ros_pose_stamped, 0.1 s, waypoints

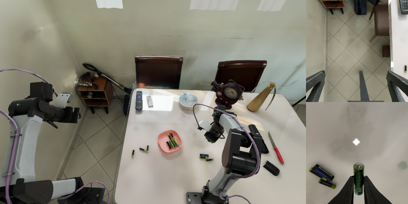R 307 -374 67, 2 -2 -100, 72 -70 3, 13. L 277 356 305, 48 1 -88, -1 -100 -2, 90. Camera -109 -49 885, 64 2 -76, 4 -100 0
right_pose: {position: {x: 0.3071, y: -0.3736, z: 0.0666}, orientation: {x: 0.921, y: 0.390, z: 0.008, w: 0.012}}
right_gripper: {position: 0.0135}
left_pose: {position: {x: 0.2770, y: 0.3561, z: 0.3052}, orientation: {x: -0.968, y: 0.008, z: -0.250, w: 0.007}}
left_gripper: {position: 0.0896}

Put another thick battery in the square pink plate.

right_pose: {position: {x: 0.2971, y: -0.3492, z: 0.0796}, orientation: {x: 0.916, y: 0.401, z: 0.000, w: 0.006}}
right_gripper: {position: 0.0087}
left_pose: {position: {x: 0.2769, y: 0.3562, z: 0.3052}, orientation: {x: -0.968, y: 0.008, z: -0.250, w: 0.007}}
